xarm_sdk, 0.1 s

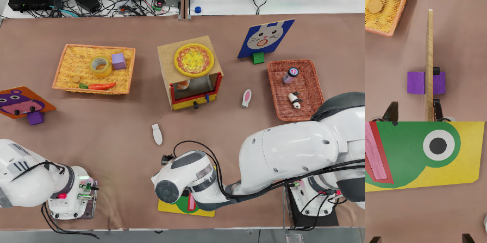R 89 33 100, 45 -11 -89, 19 98 -2, 84. L 349 792 259, 6 -21 -98, -97 -25 -1, 40. Camera -98 23 1034, 35 0 -94, -1 -100 -1
right.set_servo_cartesian([89.2, 33.0, 100.0, -178.5, 27.4, 169.9])
right.set_gripper_position(843)
left.set_servo_cartesian([348.6, 791.9, 258.7, -179.4, -12.4, -75.6])
left.set_gripper_position(399)

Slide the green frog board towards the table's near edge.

right.set_servo_cartesian([111.9, 38.6, 73.8, -179.5, 37.6, 168.4])
right.set_gripper_position(847)
left.set_servo_cartesian([341.8, 795.9, 291.0, -180.2, -13.9, -75.4])
left.set_gripper_position(404)
